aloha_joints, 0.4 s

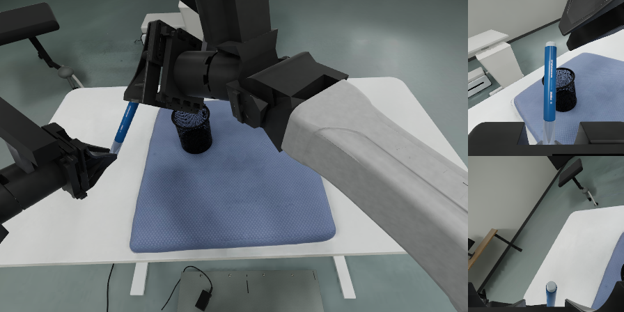R joints 37 114 117 -19 -22 38, 403 166 247, 48 84 -26, 53 -51 -68, 47. L joints 17 67 52 -8 42 30, 364 255 150, 85 -45 -28, -52 -82 -24, 12. Camera 114 15 487, 60 3 -80, 1 -100 -2
[0.290, 1.161, 0.906, -0.136, 0.736, 0.521, 0.17, 0.647, 1.988, 2.037, -0.329, -0.391, 0.672, 0.64]

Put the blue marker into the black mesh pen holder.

[0.290, 1.161, 0.906, -0.136, 0.736, 0.521, 0.00, 0.681, 2.146, 2.197, -0.359, -0.359, 0.695, 0.64]
